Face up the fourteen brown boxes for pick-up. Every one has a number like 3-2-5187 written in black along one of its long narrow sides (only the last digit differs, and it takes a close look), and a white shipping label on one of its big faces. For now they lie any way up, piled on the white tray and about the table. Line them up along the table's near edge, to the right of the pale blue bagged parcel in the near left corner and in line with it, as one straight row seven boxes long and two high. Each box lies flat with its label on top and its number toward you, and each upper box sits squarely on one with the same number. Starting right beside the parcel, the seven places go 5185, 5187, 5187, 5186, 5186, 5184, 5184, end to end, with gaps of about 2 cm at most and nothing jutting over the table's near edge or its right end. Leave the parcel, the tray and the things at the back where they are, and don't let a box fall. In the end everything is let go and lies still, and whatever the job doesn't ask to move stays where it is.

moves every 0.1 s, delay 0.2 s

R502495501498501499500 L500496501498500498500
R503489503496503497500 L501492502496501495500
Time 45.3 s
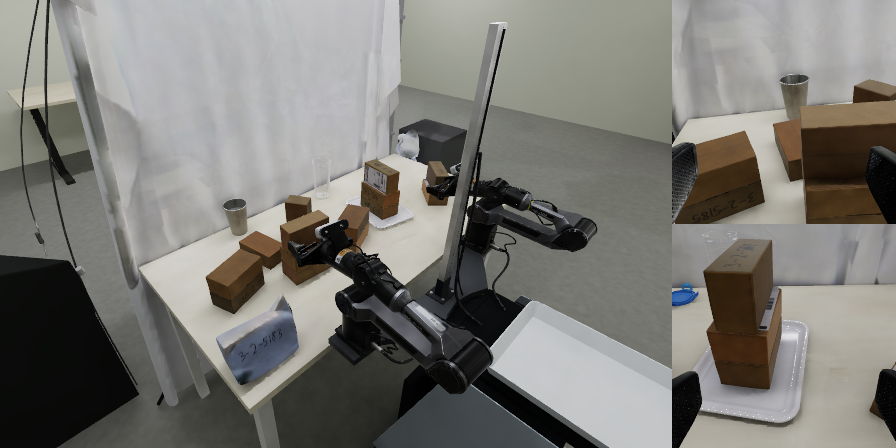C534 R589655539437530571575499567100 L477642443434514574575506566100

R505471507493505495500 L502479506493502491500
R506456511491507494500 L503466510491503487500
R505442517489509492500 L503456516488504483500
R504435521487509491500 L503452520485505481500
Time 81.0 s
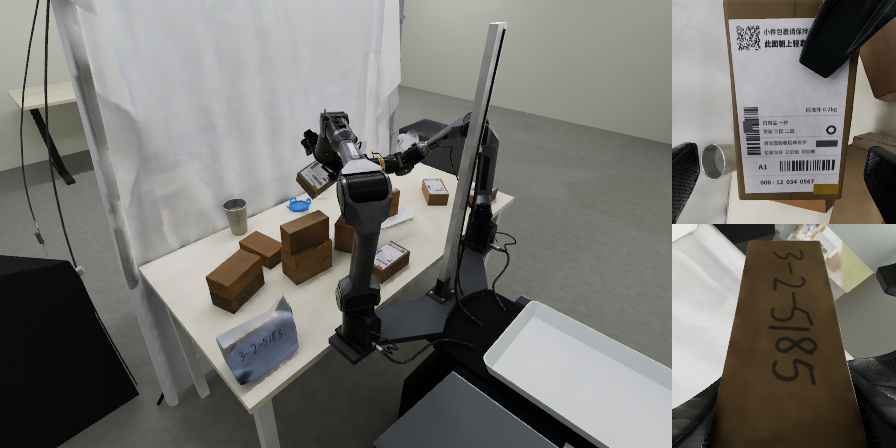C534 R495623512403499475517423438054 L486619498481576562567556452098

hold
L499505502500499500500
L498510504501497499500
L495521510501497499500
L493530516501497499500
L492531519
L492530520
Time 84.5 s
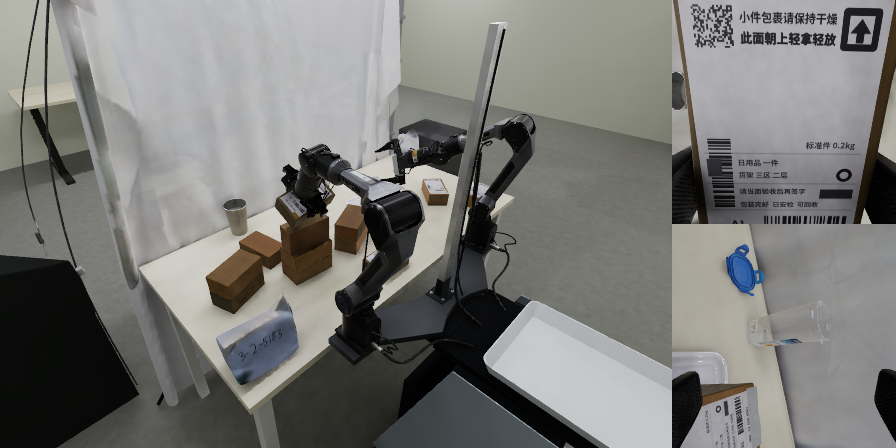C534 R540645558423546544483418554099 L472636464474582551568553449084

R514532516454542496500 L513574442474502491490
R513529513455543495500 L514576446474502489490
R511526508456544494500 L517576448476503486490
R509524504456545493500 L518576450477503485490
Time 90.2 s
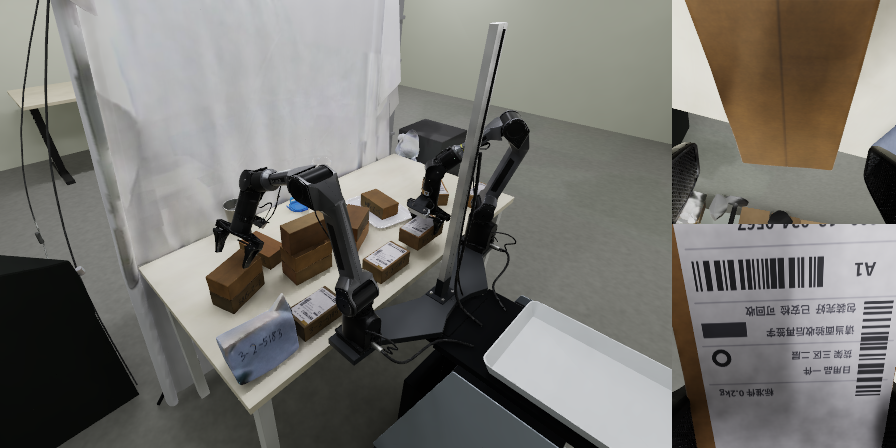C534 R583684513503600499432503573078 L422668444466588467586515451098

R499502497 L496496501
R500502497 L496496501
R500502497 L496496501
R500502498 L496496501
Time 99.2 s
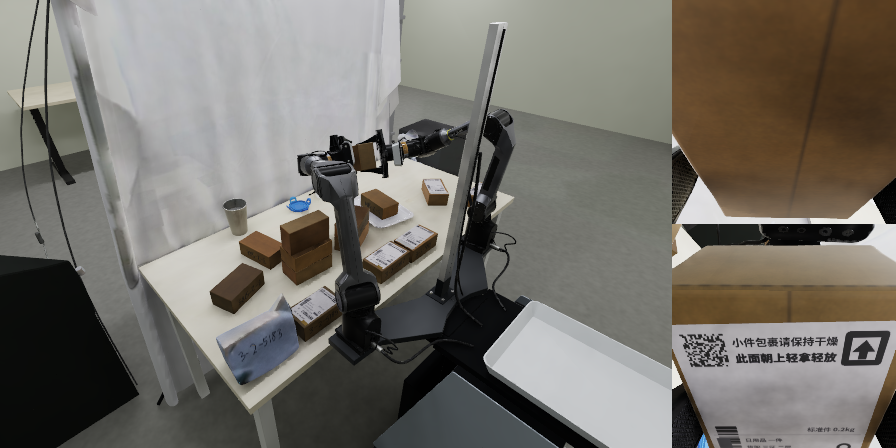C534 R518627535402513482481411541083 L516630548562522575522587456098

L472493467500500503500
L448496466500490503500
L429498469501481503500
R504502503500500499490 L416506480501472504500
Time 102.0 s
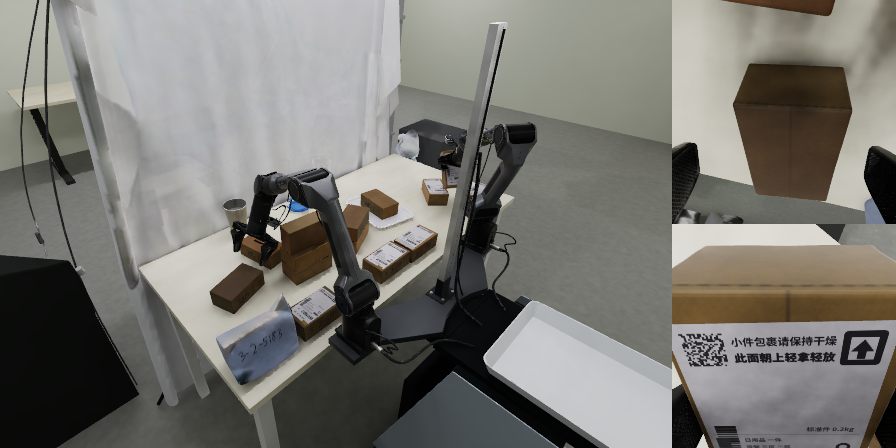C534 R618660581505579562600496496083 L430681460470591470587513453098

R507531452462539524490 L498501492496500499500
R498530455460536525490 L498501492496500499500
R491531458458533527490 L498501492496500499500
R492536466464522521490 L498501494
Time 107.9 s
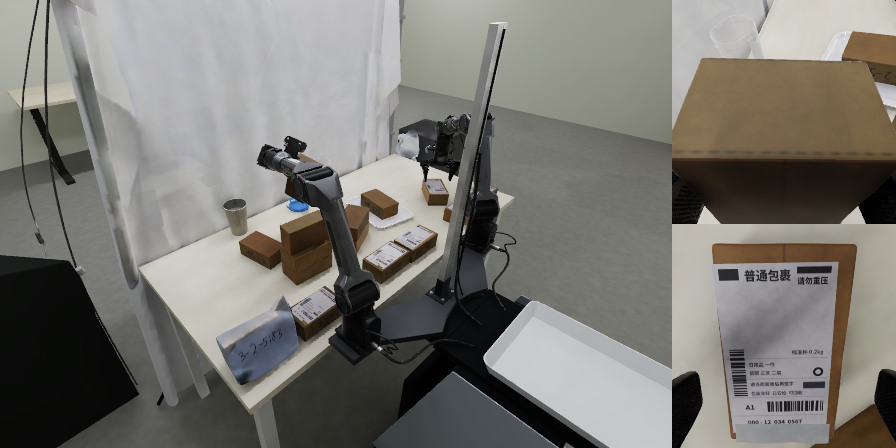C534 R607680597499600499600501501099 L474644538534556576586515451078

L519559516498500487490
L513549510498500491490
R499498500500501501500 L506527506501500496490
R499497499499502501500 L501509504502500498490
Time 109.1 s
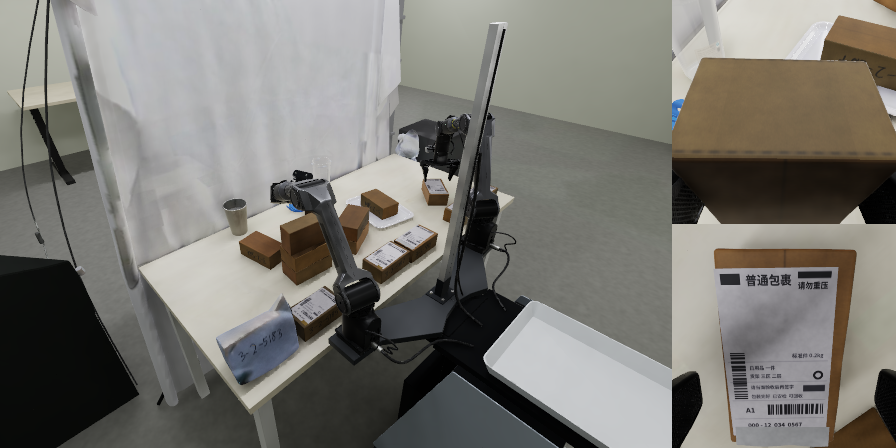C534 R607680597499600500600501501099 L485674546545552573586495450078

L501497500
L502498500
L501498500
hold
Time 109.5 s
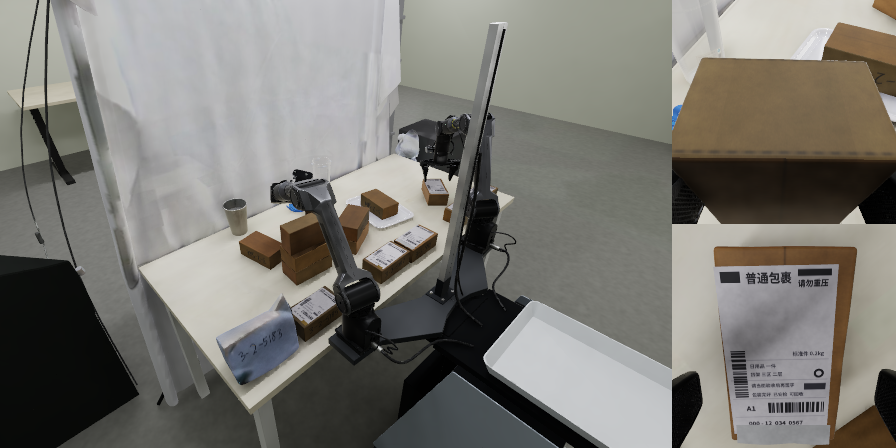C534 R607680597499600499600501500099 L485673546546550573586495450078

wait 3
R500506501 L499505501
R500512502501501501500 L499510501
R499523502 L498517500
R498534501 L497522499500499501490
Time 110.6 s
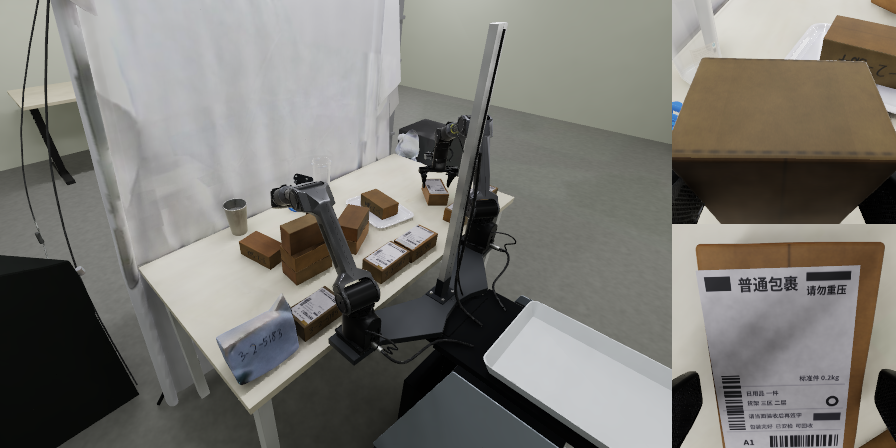C534 R606688597498600499600502499099 L486677546547549573585496448078

R500511500501501500471 L497507498498498500514
R500507499501501500471 L497507498
R500505499500500500484 L495501494499499501500
R500505499500500500492 L492494490
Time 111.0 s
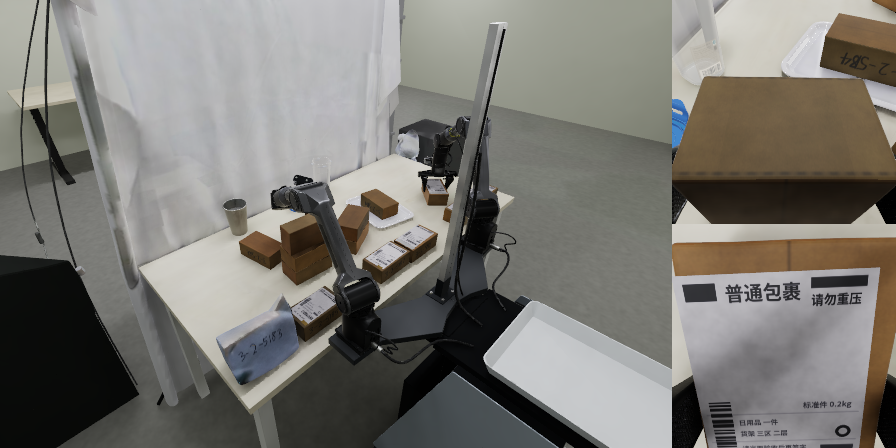C534 R606693597497600500600503498082 L486678547547549574586496448098

R500497499500500500492 L486488478499500502500
R501489498500500500492 L483483467499502502500
R501471498501500500490 L485469462500506508500
R500454500503501500490 L488457462502509515500
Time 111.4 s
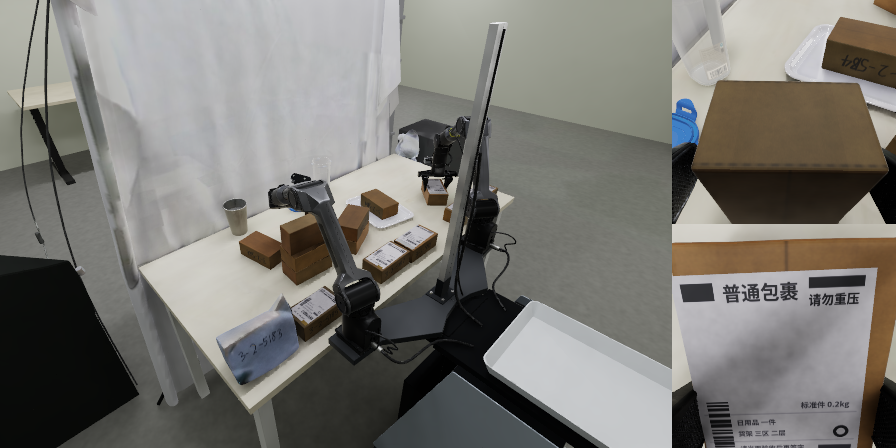C534 R606693597497600500600503498078 L483674543545549574586497449098

R496441484503504498490 L498446464501511523489
R492437466503508496490 L505442465500512529489
R486448444502514496490 L507451455493510532494
R484460431501518496490 L507462445488507533500
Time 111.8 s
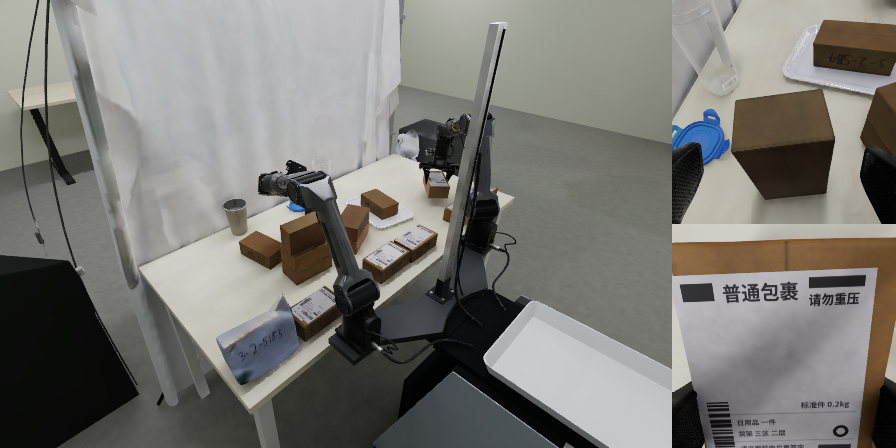C534 R605680595497600502600503494078 L477657533542554573580515442091

R483473425502522498490 L506482433481502528500
R482480425503525500490 L504497424476498524500
R483488423503528504490 L502510419473493518500
R484493422502531507490 L501516417472490514500
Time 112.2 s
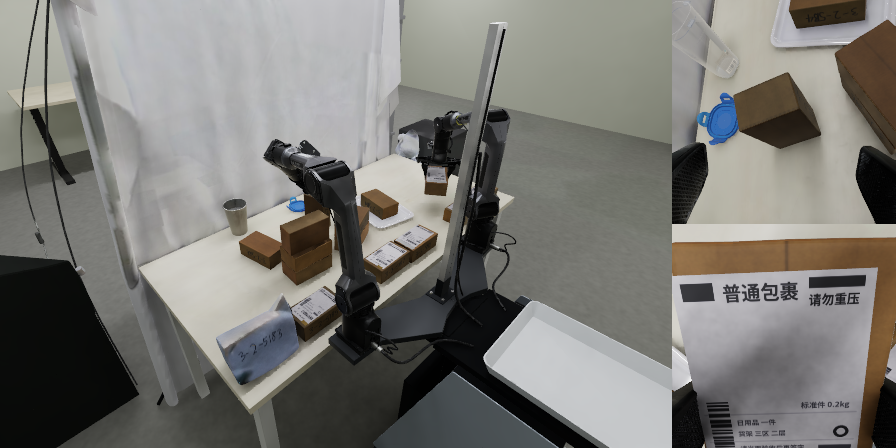C534 R598667573501600504596500474078 L477642514525573563566535433088

R492504421499533507490 L501517429475490509500
R499512421497534507490 L501516441479491506500
R505522438496527504490 L501520466485494502500
R509528455496520501490 L501523485489497499500
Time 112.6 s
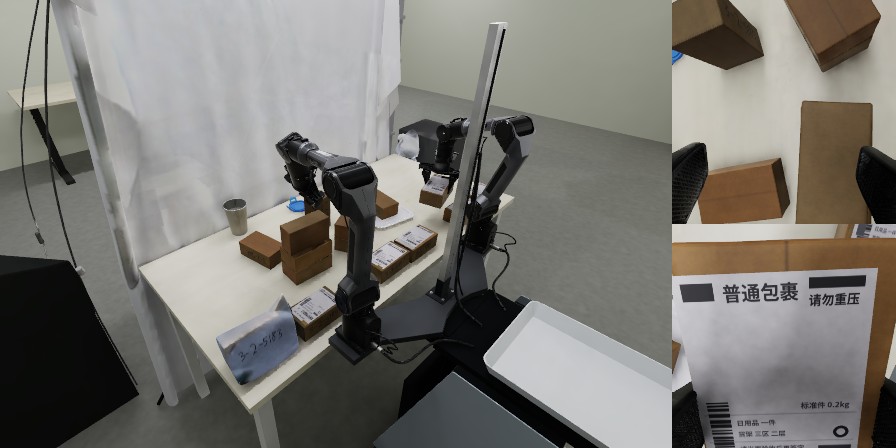C534 R593665547497600505582505443078 L478644487509590542567526430088

R508525478497510499490 L500518497494499499500
R506519494500503498490 L500512501497500499500
R502510501 L499509500
R501505502 L499507500
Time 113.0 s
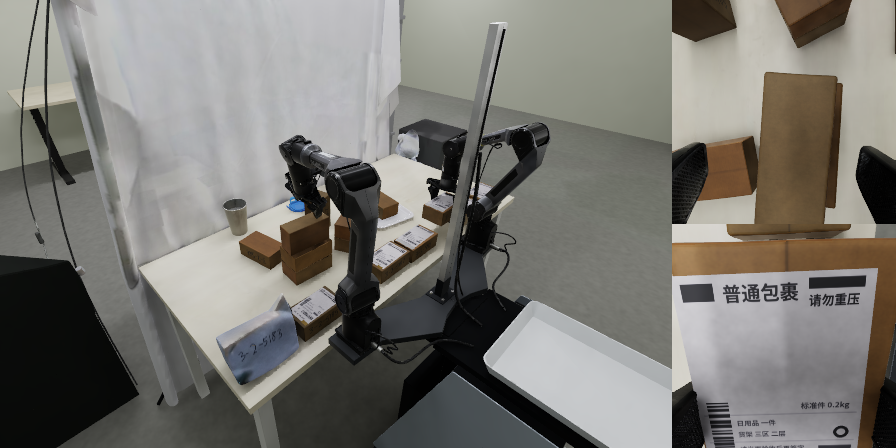C534 R596674532498600500568501426078 L478647481508594534569519430088

R502503502 L499507500
R503502502 L499507500
R503502501 L499507500
R503502501 L499507500
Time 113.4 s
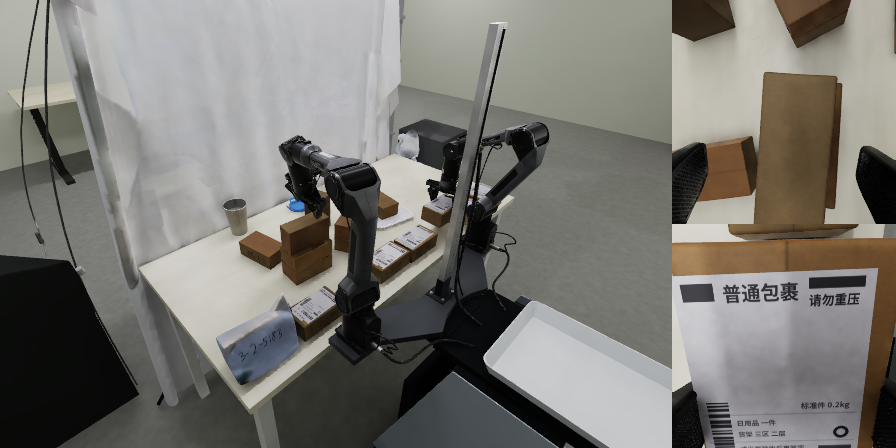C534 R595675533497600501567503426078 L478647481508594533569519430088

R502502501 L499506500
R502501500 L499504499
L499503499
L499502500
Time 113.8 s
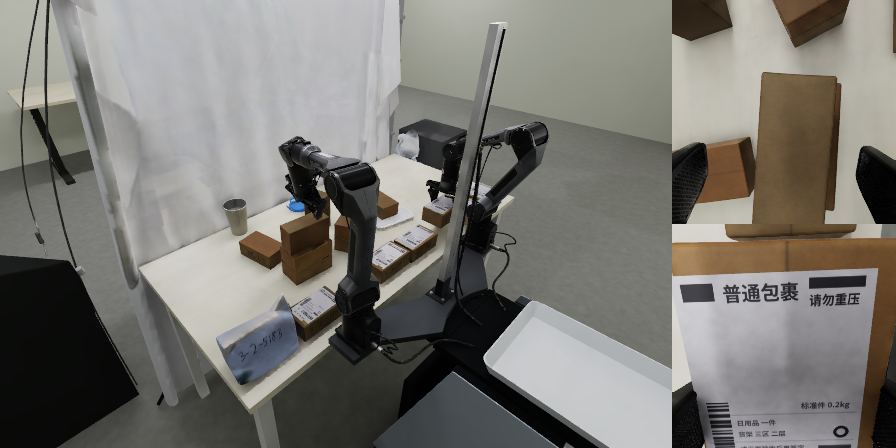C534 R596675533498600501568502427078 L479648481509594532569518430088

hold
hold
hold
hold
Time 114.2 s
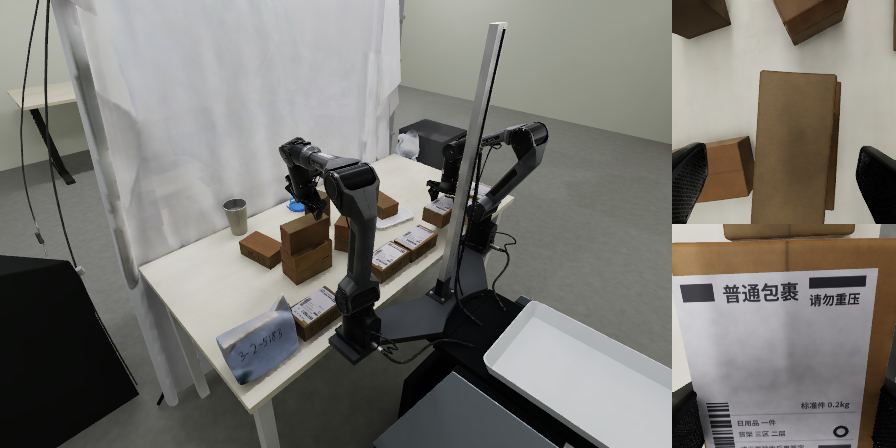C534 R596676533499600501568502427078 L478649481508594532569518430088

R499505501 L501507501499501499500
R499509501 L502513503498501498500
R499519502 L506525506494503496500
R499526502 L509533508492504494500
R499530502 L510534508492504493500
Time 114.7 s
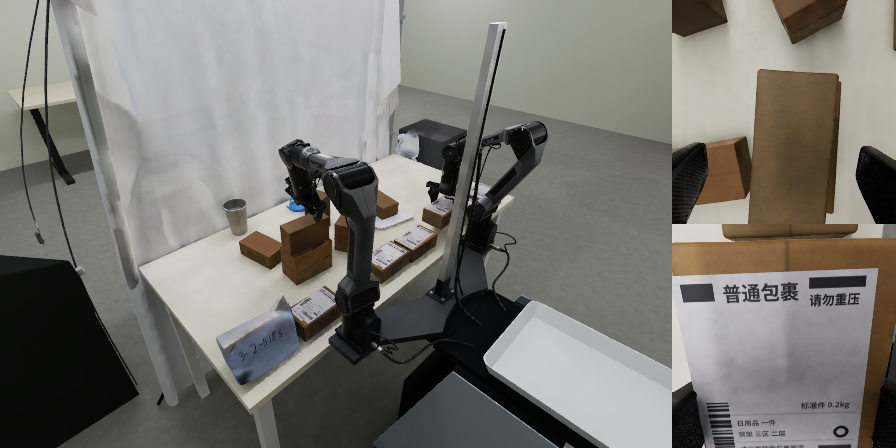C534 R596677533499600501568502427078 L479652482509595530569515429088

R498531502 L509530507493504493500
R498527502 L507520506496503495500
R498524502 L506512505498503496500
R499517502 L504504505500502498460
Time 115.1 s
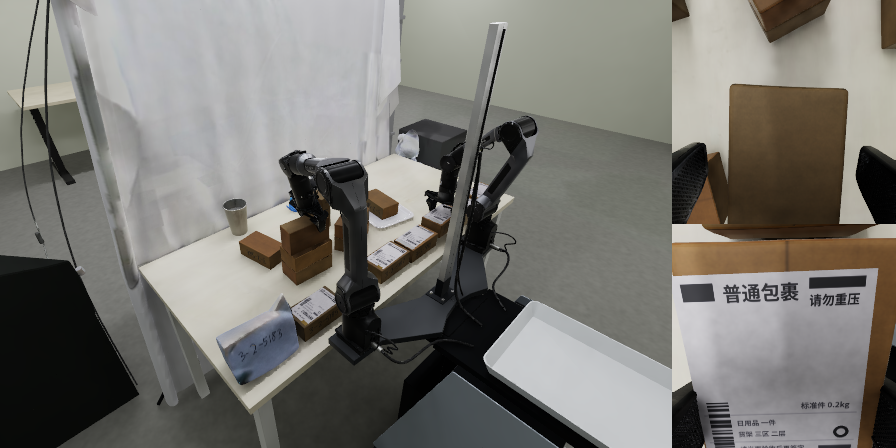C534 R596687533499600501569501427078 L482663482517597519567503426088

R499512502 L503499504501502499460
R500506501500501501523 L502497504501501499468
R500503500499501501523 L501496503502501499486
R501502499499501500514 L501496503502501500487
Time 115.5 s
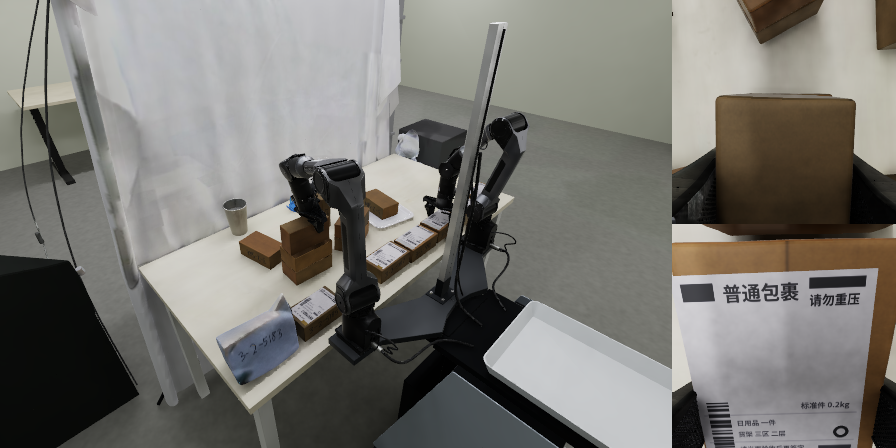C534 R595692534498600502569503428082 L483666483519597517567500425055

R501502498 L501496504502501500488
R501495498 L501489503503500501488
R500488499499501501500 L500481503505499502490
R500477499 L497465501510497507490
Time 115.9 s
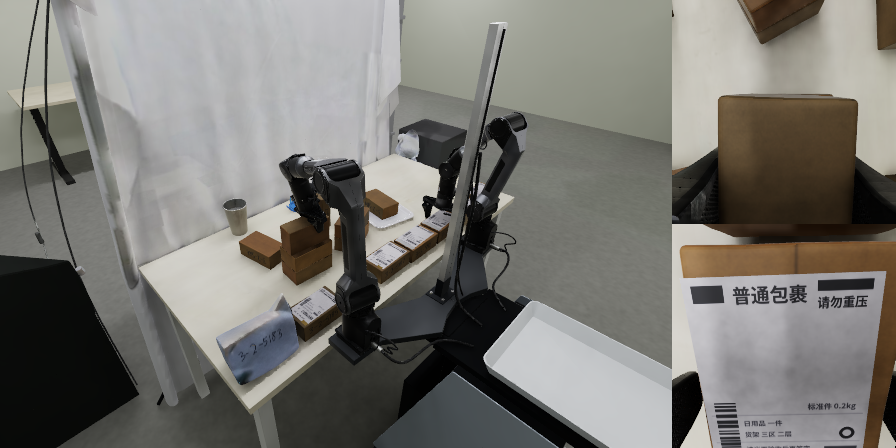C534 R595693534498600502569503428099 L483666483519597517566500425054

R499468500 L494451499514496512490
R496463502502499502500 L484452494517502526490
R493461503503497503500 L475462489518508539490
R487455503506491505500 L468479495516517547490
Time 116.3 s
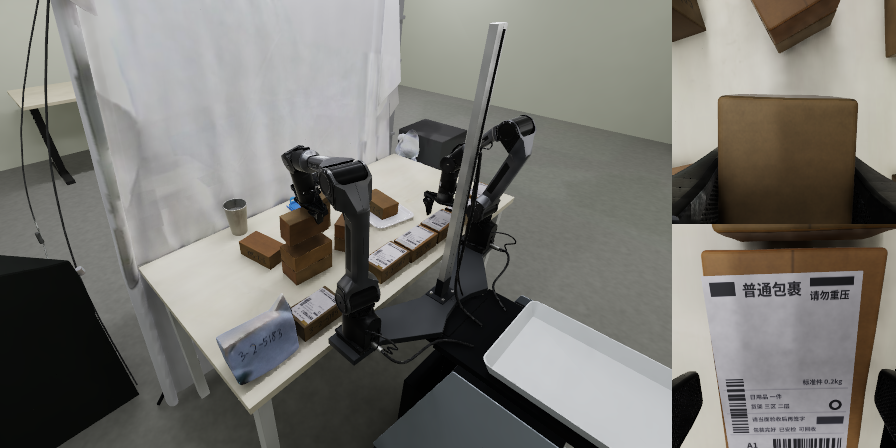C534 R595686534497600503569504428099 L482656484511595528567514427054

R483450502508485506500 L465490504514523550490
R474442500513472507500 L473493519512530549490
R466436499516461507500 L483492529511535547490
R458436497519454508500 L501492539511540543490
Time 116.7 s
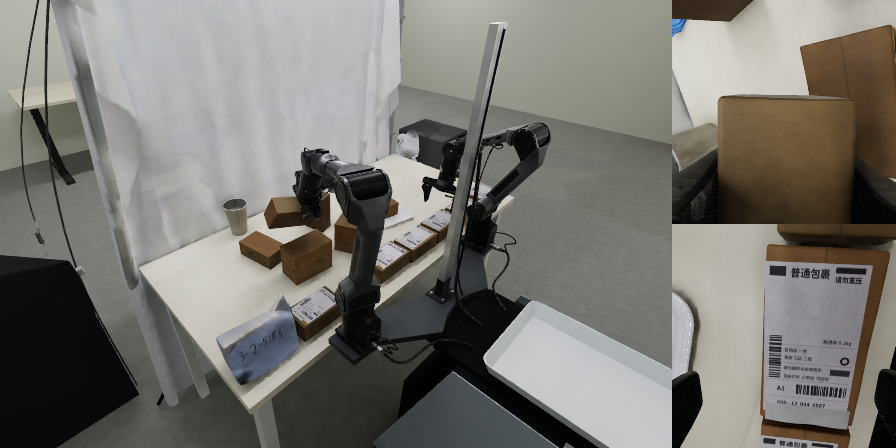C534 R591671536491599510576513437099 L470649485474586545535552422054

R454439495521451508500 L514494546510543540490
R448442492523451509500 L532495549510546535490
R444443491525451510500 L544497549510547532490
R443443487526452510500 L557499544510548528490
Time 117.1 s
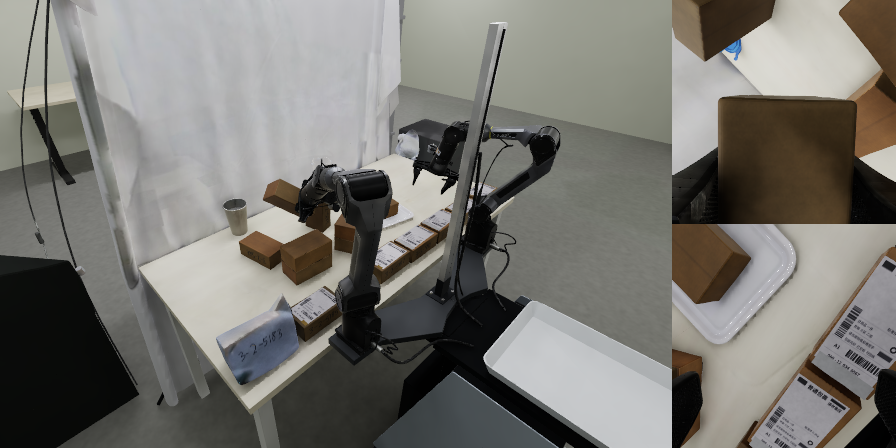C534 R576652533474594520595529486099 L469647499465565567473562426054

R441443483527453510500 L566500539510549525490
R443444476528454510500 L574502532510549521490
R444445471528455511500 L579505525509550518490
R449459472525462510500 L583508516509549514490
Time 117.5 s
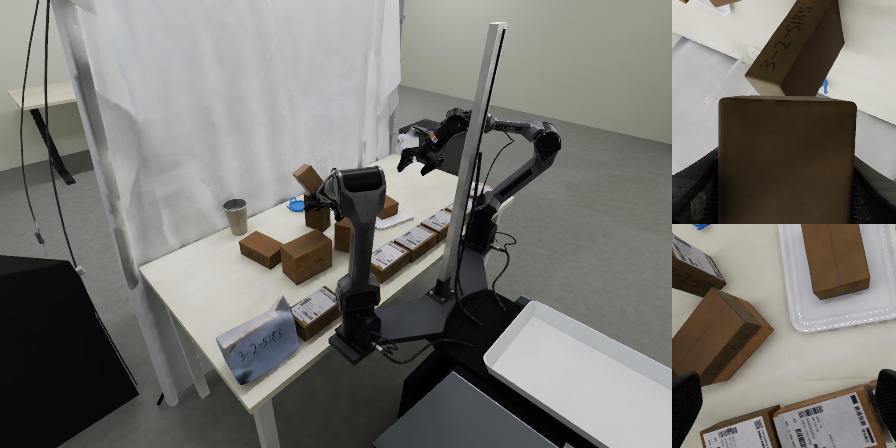C534 R559633526450583524582535546099 L488647516489551585424551460054

R453471475522469508500 L584510509508549513490
R467489487514482505500 L575508502508544510490
R479499497507491503500 L565506497507540508490
R490501500501497502500 L543504495505527504490
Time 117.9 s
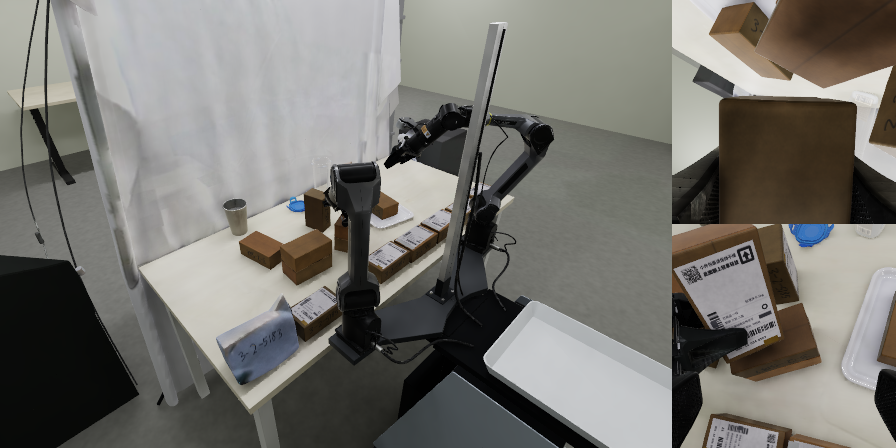C534 R544624517435574519552524582099 L517652523529546584409540510054

R496501500499500501500 L526502495503516502490
R498500499 L512498497502508500490
R498499499 L506495500502504500490
R498499499 L504494500502503500490
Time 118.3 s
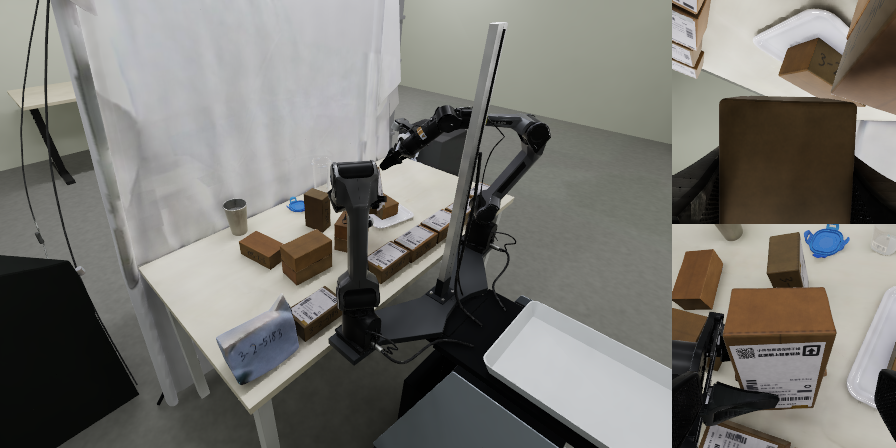C534 R541625516433572519548522585099 L533655521549546574414536536054

R498499499 L503493501502502500490
R498499499 L503494501502502500490
L503494501
L503495500
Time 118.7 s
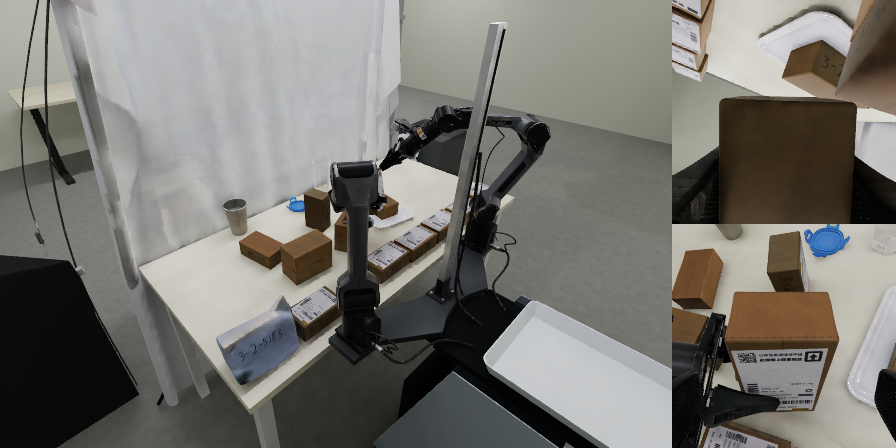C534 R541625516434572519548522585099 L533655521550546573414535537054

L502496500
L501497500
L500498500
hold
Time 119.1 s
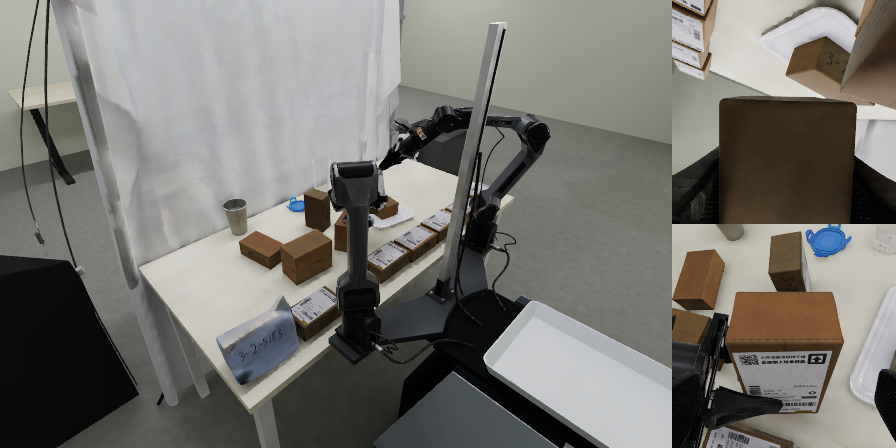C534 R540625516433572518548523585099 L534654521551545573415535539054

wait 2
R495504502
R490509503
R482518506500501501500
R477526508500501501500
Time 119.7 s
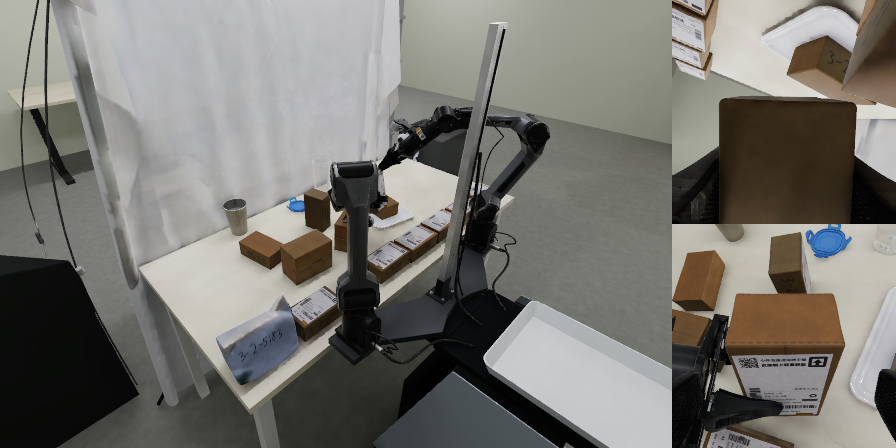C534 R539625516433572518548523585099 L534654521552545573415535539054

R476528508
R478526508501501501500
R485518506
R490512505
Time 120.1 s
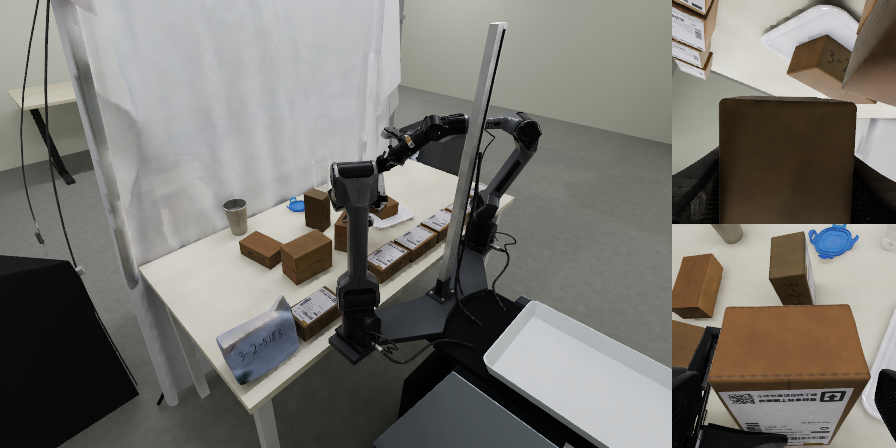C534 R532633518432571518549525584099 L534654521552545573415535539054

R496506504502500500471
R499504503502499500471
R501503502502499499484
R501503500502499499487
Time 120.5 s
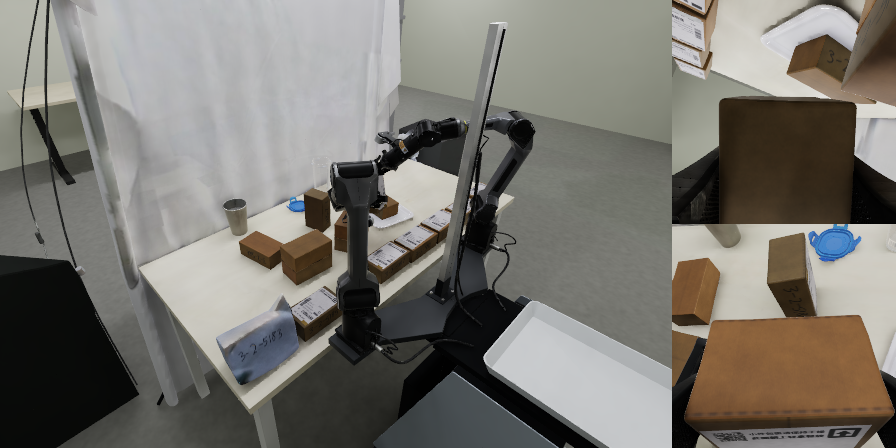C534 R528636520432571519549526583085 L534654521552545573415535539054

R501503500501499499487 L501501500500500500534
R501502500501499499487 L501500500500500500534
L501501500500500500523
R500498500 L500503500499500500505
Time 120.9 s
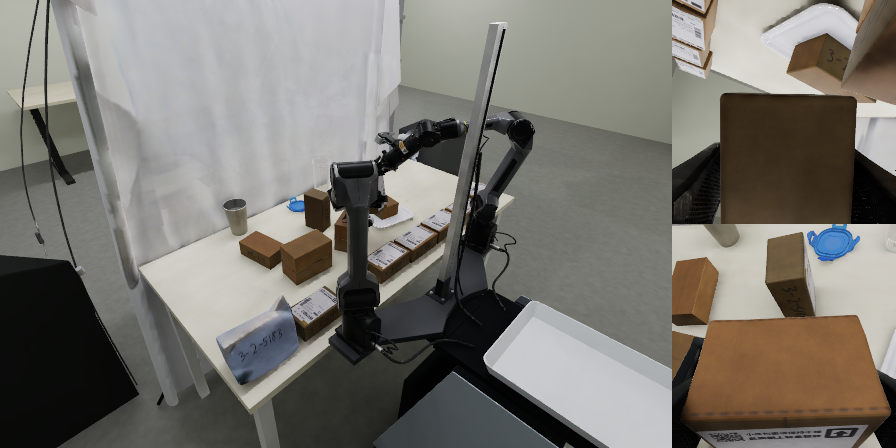C534 R528637520432571519550525583083 L534654521552544573415535539073

R500497500 L497499495
R500497500 L494496490
R500498500 L487490478
R500498500 L480488468
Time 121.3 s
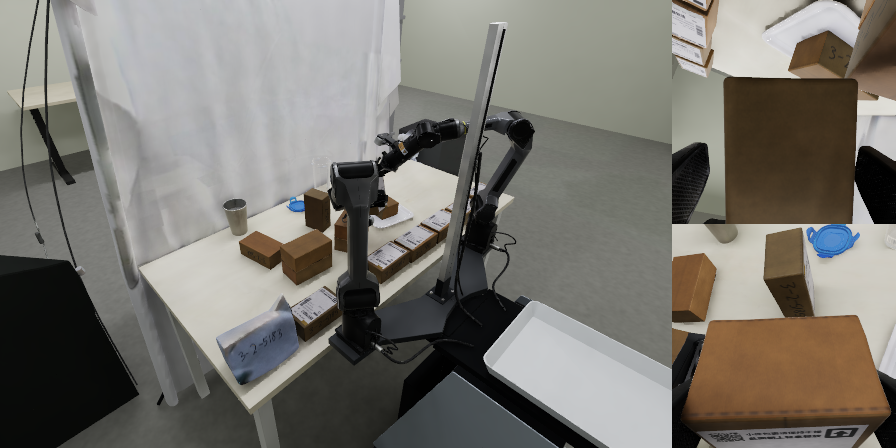C534 R528638520433572519549524583083 L534652521552544573415534540086

R500498500 L465486459496491496500
R500498500 L454484455495484493500
R504497501500500502490 L439490465494468489512
R508496502499499503490 L429497477493457486512
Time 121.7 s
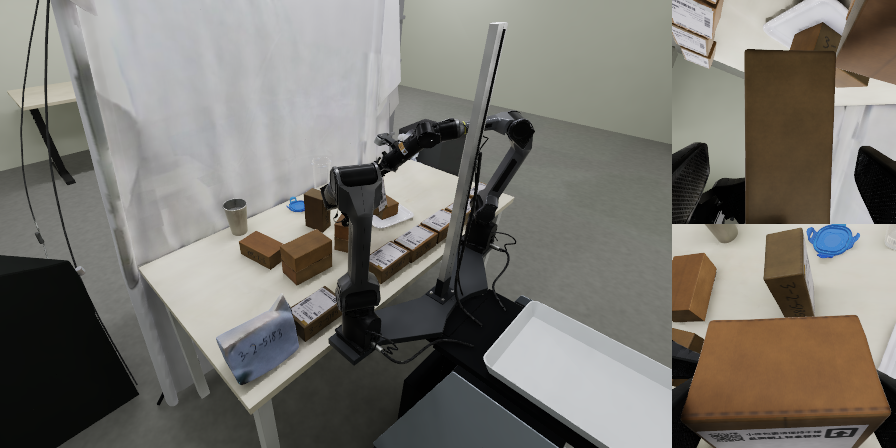C534 R528638520433572519549524584083 L526645511549542576414535536086

R522504507494503502490 L423506485492451484507
R533512510489506501490 L421510487491448483500
R546527498476513497490 L421512484491448483500
R554538484466518495490 L422513481492449482500
